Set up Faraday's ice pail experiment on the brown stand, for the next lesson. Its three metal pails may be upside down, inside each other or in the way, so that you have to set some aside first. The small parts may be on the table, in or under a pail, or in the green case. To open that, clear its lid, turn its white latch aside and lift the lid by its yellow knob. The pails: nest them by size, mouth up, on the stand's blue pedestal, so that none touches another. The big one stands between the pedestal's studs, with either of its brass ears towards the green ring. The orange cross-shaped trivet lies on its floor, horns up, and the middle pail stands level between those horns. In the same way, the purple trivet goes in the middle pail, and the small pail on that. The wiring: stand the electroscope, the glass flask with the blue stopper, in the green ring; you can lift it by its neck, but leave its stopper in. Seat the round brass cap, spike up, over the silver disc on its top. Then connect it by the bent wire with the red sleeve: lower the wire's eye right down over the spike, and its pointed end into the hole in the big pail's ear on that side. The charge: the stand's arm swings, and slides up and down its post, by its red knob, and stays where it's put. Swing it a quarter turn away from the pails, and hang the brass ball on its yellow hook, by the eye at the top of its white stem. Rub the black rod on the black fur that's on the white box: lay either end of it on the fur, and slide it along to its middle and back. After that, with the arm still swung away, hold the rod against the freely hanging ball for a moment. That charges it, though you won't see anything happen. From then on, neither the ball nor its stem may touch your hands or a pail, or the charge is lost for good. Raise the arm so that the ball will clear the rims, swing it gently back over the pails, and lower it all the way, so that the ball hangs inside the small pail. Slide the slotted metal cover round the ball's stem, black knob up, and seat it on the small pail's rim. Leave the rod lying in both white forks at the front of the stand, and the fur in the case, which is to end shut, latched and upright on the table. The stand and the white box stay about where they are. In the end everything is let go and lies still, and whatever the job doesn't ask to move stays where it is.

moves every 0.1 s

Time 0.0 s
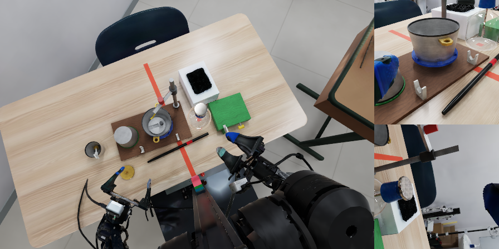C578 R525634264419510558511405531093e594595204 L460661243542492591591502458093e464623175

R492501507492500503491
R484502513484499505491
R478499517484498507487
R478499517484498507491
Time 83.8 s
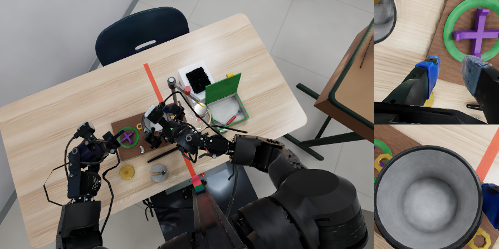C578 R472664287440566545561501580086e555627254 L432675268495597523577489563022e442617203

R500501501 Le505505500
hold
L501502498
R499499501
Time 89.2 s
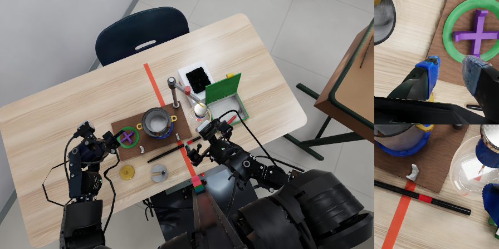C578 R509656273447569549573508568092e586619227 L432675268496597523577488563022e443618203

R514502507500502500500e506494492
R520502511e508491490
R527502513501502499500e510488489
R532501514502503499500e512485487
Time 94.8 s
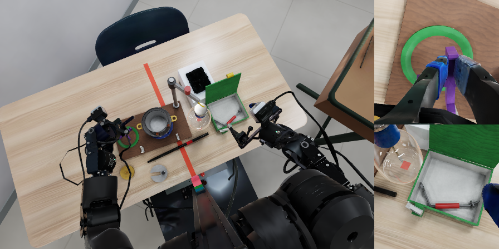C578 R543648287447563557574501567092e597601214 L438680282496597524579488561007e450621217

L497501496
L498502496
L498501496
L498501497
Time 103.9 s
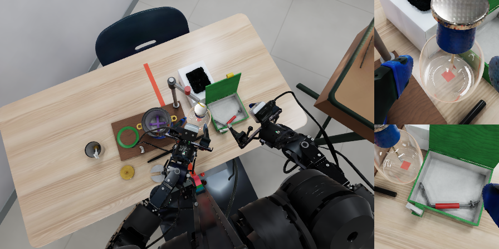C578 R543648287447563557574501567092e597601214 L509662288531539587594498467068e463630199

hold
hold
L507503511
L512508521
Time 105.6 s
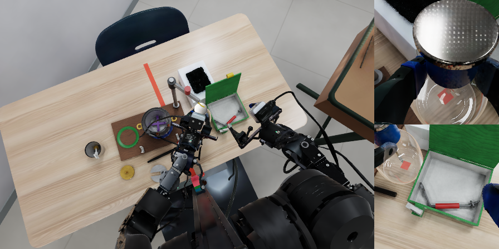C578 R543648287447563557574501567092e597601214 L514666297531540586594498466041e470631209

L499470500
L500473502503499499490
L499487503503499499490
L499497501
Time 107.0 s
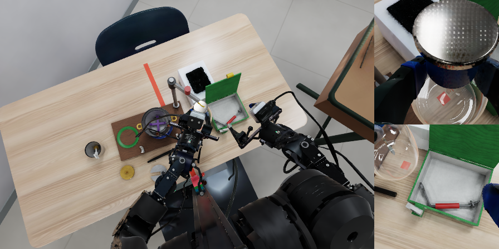C578 R543648287447563557574501567092e597601214 L512654294532538587594497467041e465631206

L474470459
L472476457
L474479463
L500500500500500500490
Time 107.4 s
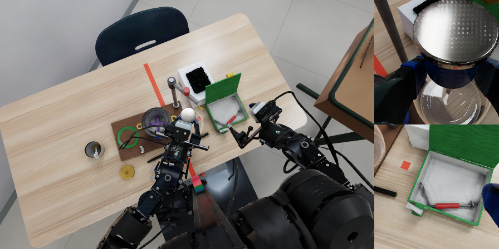C578 R543648287447563557574501567092e597601214 L503647287527537589596499471041e457628198

L500500500500500500490
L504499498497500498490
L500488496503501498490
L499502498
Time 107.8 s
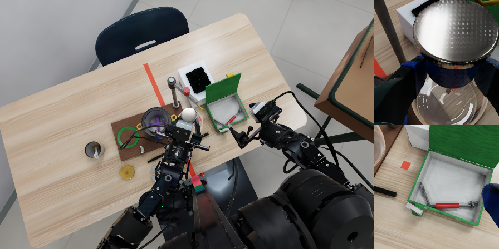C578 R543648287447563557574501567092e597601214 L504646287528537589595498470041e458628198

L499503498
L500503499
L501503499
L501502499
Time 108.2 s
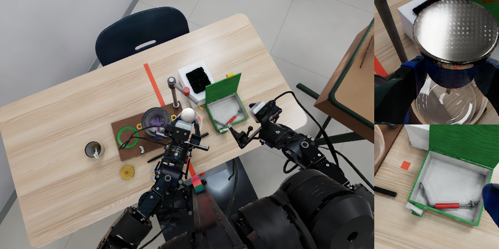C578 R543648287447563557574501567092e597601214 L503647287528537589596498471041e457628197

hold
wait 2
L500496486499501500490
L500493472499502501490
L494492465
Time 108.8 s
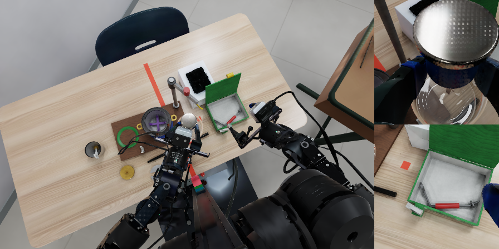C578 R543648287447563557574501567092e597601214 L503644280530537588595497469041e455626193

L489494464498502502490
L490496473
L482496478
L473494479
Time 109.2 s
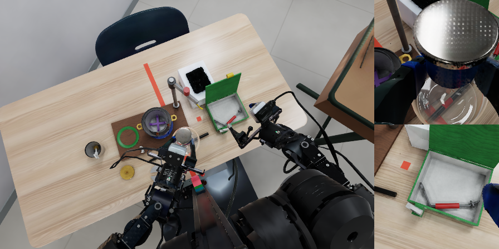C578 R543648287447563557574501567092e597601214 L498641270531538587595497467041e448618184

L469495478
L468498478
L467498479
L464498481
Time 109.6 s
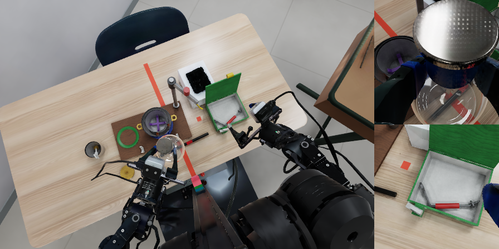C578 R543648287447563557574501567092e597601214 L486638263531537588595497468041e439604177

L464500484498501502490
L462501487498501502490
L460502489498501503490
L460503491498500504490
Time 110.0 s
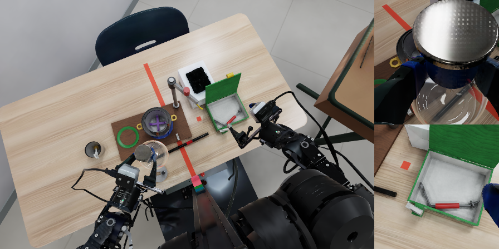C578 R543648287447563557574501567092e597601214 L472637259532537587594496467041e433587177

L460503494498500503490
L459503495499500503490
L473502498499500503490
L474504502499499503490
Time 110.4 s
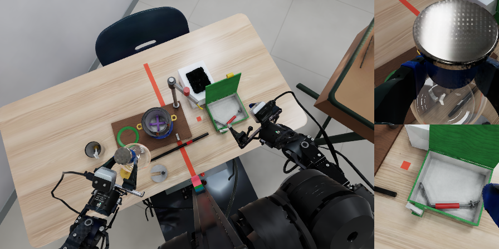C578 R543648287447563557574501567092e597601214 L460638257532538587594497466041e431578179

L470504506
L460504509
L464505518
L470508526
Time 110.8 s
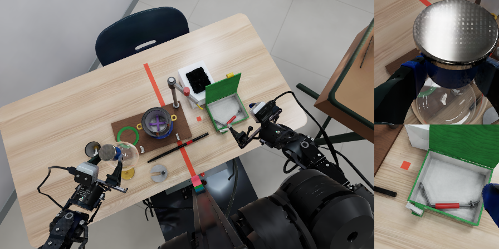C578 R543648287447563557574501567092e597601214 L447642260532541585594497466041e431583179

L474507530
L478510533503498500490
L482513534503499500490e511549514
L487511531503499499490e510540518
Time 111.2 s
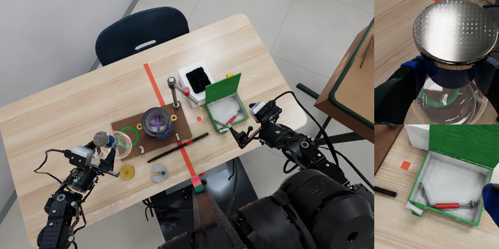C578 R543648287447563557574501567092e597601214 L439648270532542585594498466041e434599181

L494513524504498499490
L501516517
L505517511
L504513509
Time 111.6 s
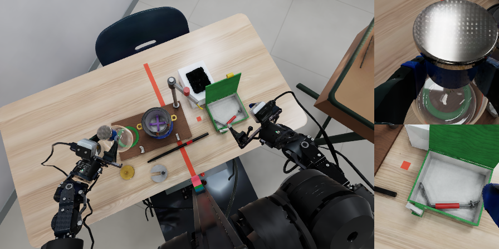C578 R543648287447563557574501567092e597601214 L439655275531540586594499467041e437607186

L501505507
L500505505
L500507503e498500507
L501508503e497499507
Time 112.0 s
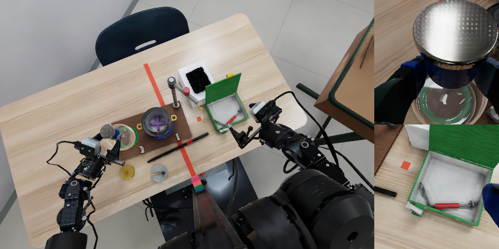C578 R543648287447563557574501567092e597601214 L440657277532539587594498466041e437609188

L499506502
L496503504
L498505504
L500506503
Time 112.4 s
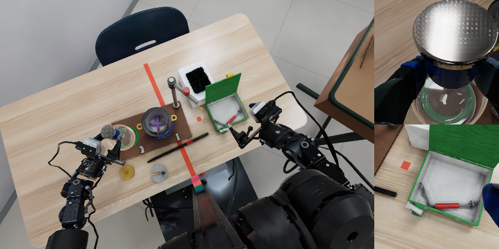C578 R543648287447563557574501567092e597601214 L439661277531539586594498467041e437610190

L500503502
L500500502
L499499502
L499499502
L499499502
L499499502
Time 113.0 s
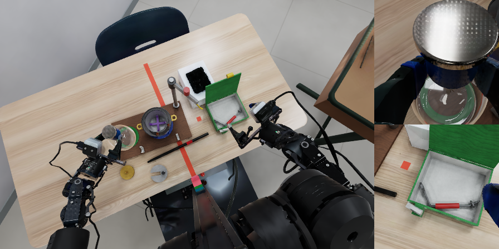C578 R543648287447563557574501567092e597601214 L439661277531539587594498467041e438611190

hold
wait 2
L502501503
L503503505
L503505504
